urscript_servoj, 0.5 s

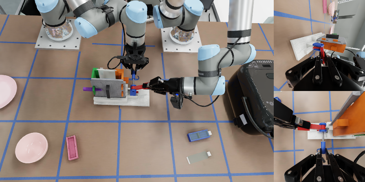R joints 132 -77 116 -137 -97 44, 335 61 104, 17 0 -99, -5 -100 -1, 16. L joints -77 -107 -119 -87 36 45, 427 114 122, -22 -88 -42, -2 -43 90, 13. Camera 826 17 823, -47 7 -88, 2 100 7
servoj([2.3066, -1.3491, 2.0286, -2.3995, -1.6928, 0.7675]) # right
rq_move(209) # right
servoj([-1.3370, -1.8718, -2.0856, -1.5152, 0.6330, 0.7839]) # left
rq_move(218) # left

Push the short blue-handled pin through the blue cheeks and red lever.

servoj([2.2942, -1.3377, 2.0151, -2.3969, -1.6900, 0.7548]) # right
rq_move(254) # right
servoj([-1.3370, -1.8728, -2.0856, -1.5153, 0.6329, 0.7835]) # left
rq_move(255) # left
